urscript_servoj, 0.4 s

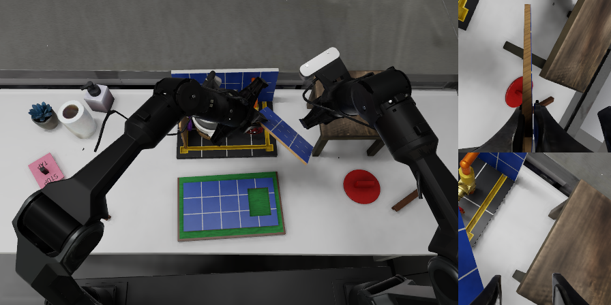R joints 18 86 -86 -8 62 -13, 374 -202 281, 51 6 -86, 48 -84 23, 31. L joints -38 108 -99 -32 52 -55, 350 -64 258, 21 -66 -72, 44 -59 67, 6. Camera 3 5 849, 42 -1 -91, -2 -100 0
servoj([0.3157, 1.5039, -1.4931, -0.1386, 1.0845, -0.2243]) # right
rq_move(172) # right
servoj([-0.6582, 1.8859, -1.7352, -0.5623, 0.9026, -0.9674]) # left
rq_move(240) # left

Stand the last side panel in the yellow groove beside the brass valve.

servoj([0.6581, 1.3882, -1.2893, -0.4844, 1.1005, 0.0919]) # right
rq_move(170) # right
servoj([-0.6415, 1.9534, -1.7167, -0.6803, 0.9340, -0.9384]) # left
rq_move(255) # left
